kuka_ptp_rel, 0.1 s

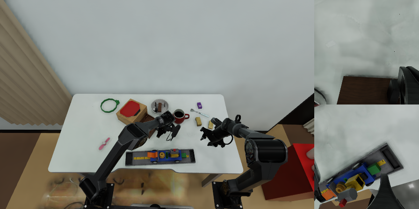R joints -1 93 -38 26 37 10, 255 -243 173, 10 28 -95, -55 -78 -29, 42. L joints -42 149 -111 13 59 69, 368 -2 54, 7 15 -99, -87 50 1, 0. Camera -110 18 1065, 57 1 -82, 0 -100 -1

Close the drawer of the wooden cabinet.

R: GRIP(42.8)
L: PTP_REL {A1 -0.05, A2 0.11, A3 0.09, A4 0.23, A5 -0.27, A6 0.04}
